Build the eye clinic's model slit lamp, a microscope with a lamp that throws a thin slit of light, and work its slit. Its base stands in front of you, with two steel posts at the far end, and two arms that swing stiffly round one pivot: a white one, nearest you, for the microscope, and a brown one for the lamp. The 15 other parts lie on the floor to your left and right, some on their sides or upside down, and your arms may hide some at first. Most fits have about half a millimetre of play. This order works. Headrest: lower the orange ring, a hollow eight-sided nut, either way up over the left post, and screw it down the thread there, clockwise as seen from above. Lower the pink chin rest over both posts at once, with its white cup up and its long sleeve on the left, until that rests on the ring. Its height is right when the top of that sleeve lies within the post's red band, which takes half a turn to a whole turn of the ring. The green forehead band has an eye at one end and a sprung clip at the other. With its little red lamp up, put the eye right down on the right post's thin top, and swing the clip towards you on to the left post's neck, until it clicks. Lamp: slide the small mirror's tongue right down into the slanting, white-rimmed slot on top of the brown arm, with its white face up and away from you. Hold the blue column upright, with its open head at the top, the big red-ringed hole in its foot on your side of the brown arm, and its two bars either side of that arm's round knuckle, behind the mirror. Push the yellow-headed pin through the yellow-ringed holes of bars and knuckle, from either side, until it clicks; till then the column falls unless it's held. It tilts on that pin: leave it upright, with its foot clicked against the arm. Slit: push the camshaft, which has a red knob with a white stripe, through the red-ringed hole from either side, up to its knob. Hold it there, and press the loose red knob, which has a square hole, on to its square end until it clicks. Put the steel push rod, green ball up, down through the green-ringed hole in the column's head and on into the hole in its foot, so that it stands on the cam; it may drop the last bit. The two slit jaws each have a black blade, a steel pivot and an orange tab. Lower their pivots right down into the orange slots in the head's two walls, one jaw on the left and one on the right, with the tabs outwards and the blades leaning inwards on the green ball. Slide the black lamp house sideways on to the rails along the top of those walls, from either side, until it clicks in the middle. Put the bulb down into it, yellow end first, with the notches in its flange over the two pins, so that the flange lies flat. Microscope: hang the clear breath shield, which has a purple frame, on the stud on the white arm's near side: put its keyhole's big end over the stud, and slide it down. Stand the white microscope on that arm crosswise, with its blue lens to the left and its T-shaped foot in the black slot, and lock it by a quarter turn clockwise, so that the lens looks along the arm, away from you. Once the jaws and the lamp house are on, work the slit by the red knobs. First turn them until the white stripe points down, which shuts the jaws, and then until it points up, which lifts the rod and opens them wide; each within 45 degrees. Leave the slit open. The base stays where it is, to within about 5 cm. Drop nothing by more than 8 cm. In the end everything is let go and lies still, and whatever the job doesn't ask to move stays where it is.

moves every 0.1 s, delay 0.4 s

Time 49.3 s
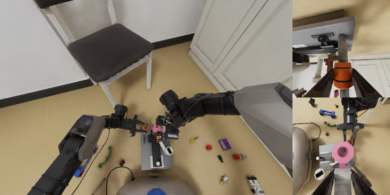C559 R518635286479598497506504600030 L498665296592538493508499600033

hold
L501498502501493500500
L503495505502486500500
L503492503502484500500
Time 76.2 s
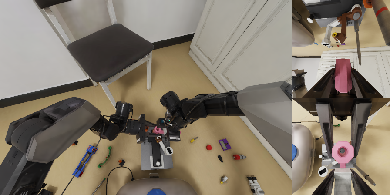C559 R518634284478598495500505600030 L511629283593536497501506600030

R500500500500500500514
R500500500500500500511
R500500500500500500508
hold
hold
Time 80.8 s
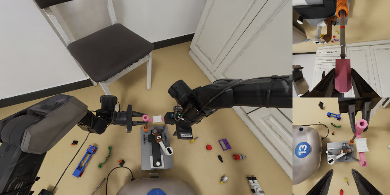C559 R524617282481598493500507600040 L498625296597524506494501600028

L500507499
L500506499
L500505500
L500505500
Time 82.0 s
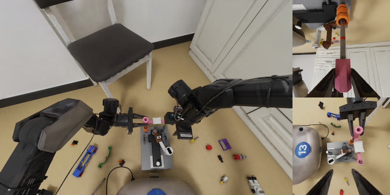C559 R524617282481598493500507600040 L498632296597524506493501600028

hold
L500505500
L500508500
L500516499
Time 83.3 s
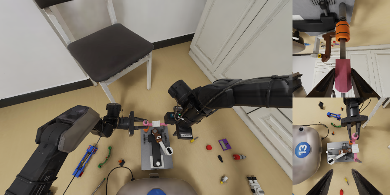C559 R524617282481598493500507600040 L498645296597524505494501600028

L499511499
L500509499
L500507499
L500507499
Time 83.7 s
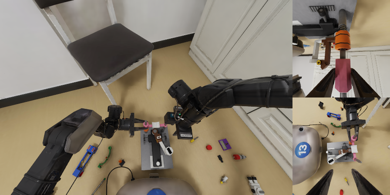C559 R524617282481598493500507600040 L498650296597524506494501600028

L500506500
L501505500
L501503500
hold
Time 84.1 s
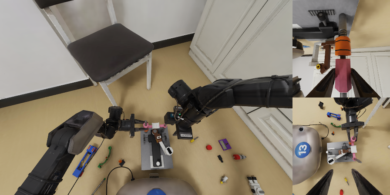C559 R524617282481598493500507600040 L498653296597524506494501600028

hold
hold
L500501500501500500514
L500501500501500500513
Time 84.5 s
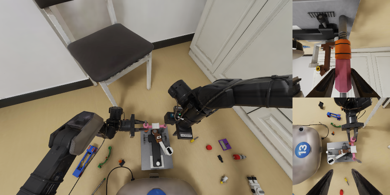C559 R524617282481598493500507600040 L498655296597524506494502600028

R507513503499504500500 L490496501500500500509
R514526506498508499500 L481491502501500500500
R515527504498508498500 L480490503
R520529504498508497500 L480489505
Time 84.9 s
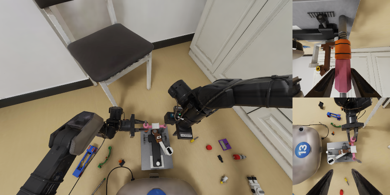C559 R524617282481598493500507600040 L498655296597524506494501600034

R522529505498509498500 L480490502
R524529505498509498500 L481492500
R526530503498510497500 L479494500
R527530502498510497500 L480494499
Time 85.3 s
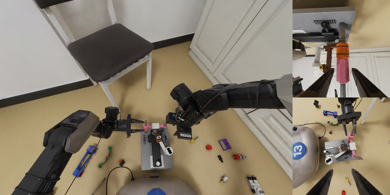C559 R527624283481598494508508599040 L493654296597524506494500600039

R528530502497510497500 L480495499
R529530501497510497495 L487496500
R530529500498510498495 L494497501
R530528499498510498500 L499497501
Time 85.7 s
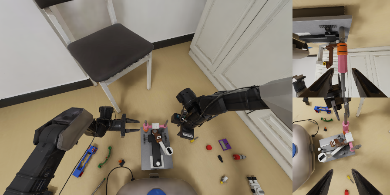C559 R535634286482598495521509597040 L486652295597524506494500600039

R532527498498511497500 L500497500
R532527497498511497500 L500497500
R532526495498510498500 L500497500
R533525494498510498500
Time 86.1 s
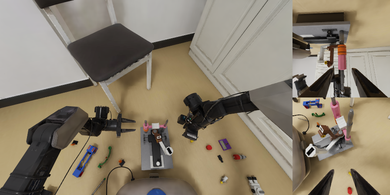C559 R545645286484599495534511594036 L481651295597525506493500600039

R534525493498511497500
R533524492499511497500
R533523490499511498500
R534522488498511498500
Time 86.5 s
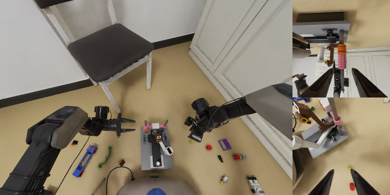C559 R556654286486599495546511588036 L481651295597524506494500600039

R535521489498510498500
R535520488499511498495
R535519486499512497495
R534518485498511497500
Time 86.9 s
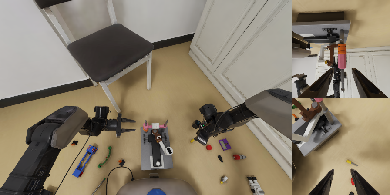C559 R567662284488599497559510580036 L481650295597524506494500600039

R534518484498510498500
R535517483499511498500
R535516481499512498500
R534515479499512498500
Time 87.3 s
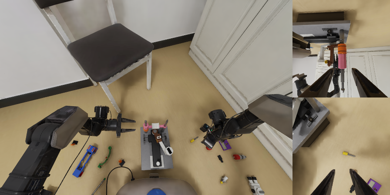C559 R579669280490600497570509571031 L481650295597524506494500600039

R534514479499511498500
R533514478499511498500
R532513477499512498500
R532512475499512498500
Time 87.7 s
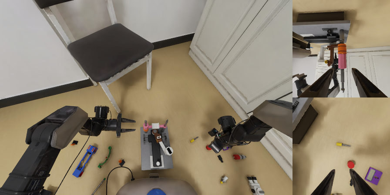C559 R591675275492600499580507560031 L481650295597524506494500600039

R531511475499512498500
R531511474499512497500
R528511474499511498500
R524510476499510498500
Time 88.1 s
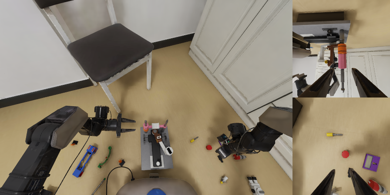C559 R603680268495600500588505547031 L481650295597524506494500600039

R520508481499508499500
R513510487500505499500
R508512492500503499500
R504512493
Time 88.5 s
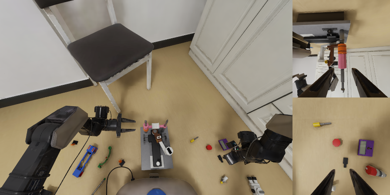C559 R614684260498600500594502534031 L481650295597524506494500600039

R504511495500502500500
R504509497
R504508498
R504508498500501499500
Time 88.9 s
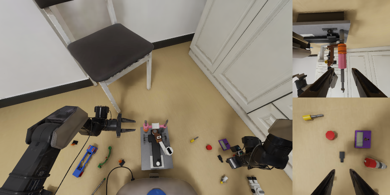C559 R618688255499600500596501528031 L481650295597524506494500600039

R504508498
R503506498500502500500
R502503499
R502501500
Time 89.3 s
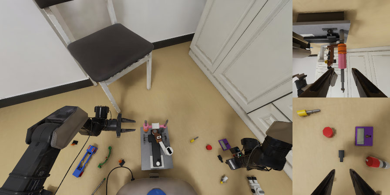C559 R619691254499600500596501527031 L481650295597524506494500600039

hold
hold
R497510502500498499500
R493520503500497499500
